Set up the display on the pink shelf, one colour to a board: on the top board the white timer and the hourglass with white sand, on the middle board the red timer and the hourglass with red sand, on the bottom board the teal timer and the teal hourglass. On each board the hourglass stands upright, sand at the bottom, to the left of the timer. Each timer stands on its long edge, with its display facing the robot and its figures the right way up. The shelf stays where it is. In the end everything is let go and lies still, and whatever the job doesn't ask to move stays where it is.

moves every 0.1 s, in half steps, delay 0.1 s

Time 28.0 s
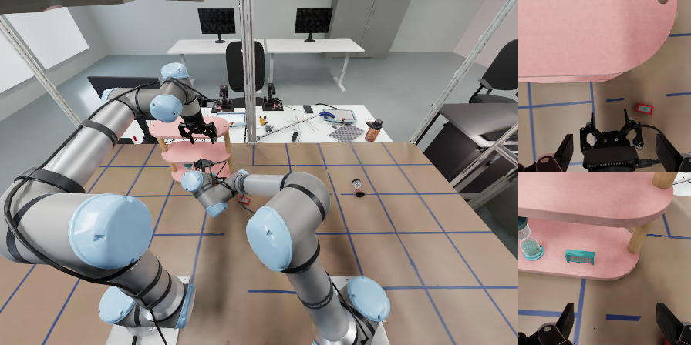C547 R444694415501578563600493506087 L438634423506599514600495494088

R650544366457506501500
R665552339453508502500
R674558313450510504500
R638548347460510503500
R649554321456512503500
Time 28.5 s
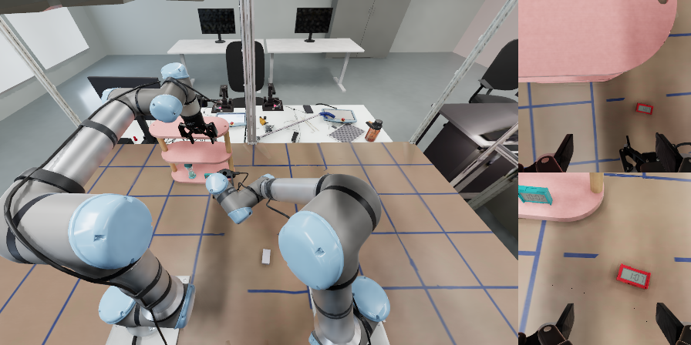C547 R469701391503591542600495504087 L438634423506599514600495494088

R651558305454514504500
R621548342463510505500
R624552323461512505500
R621554316461514505500
R620556305459514506500
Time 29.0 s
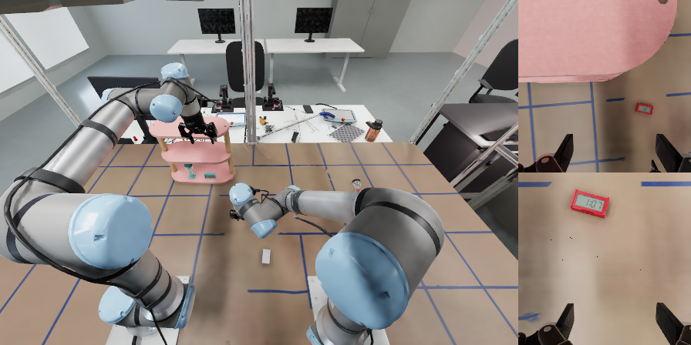C547 R487708368502597524600498499087 L438634423506599514600495494088

R615556307459516506500
R600550324463514505500
R581542352469512504500
R558532389477510503500
R537522428486506502500
